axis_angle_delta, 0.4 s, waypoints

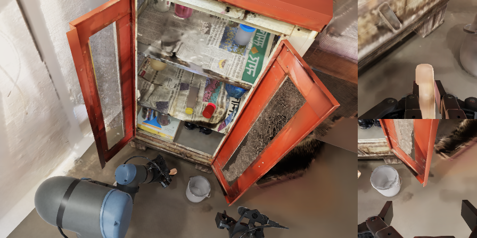R 315 -227 344, 62 -1 -79, -1 -100 0, 87. L 491 45 72, 50 -50 -71, -71 -71 0, 22. Camera 13 10 1254, 55 7 -83, 31 -94 13

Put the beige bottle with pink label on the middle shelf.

right gripper: 8.8
left position: -0.6 0.2 14.4; rotation: -0.02 -0.04 1.00 21.8; gripper: 0.0
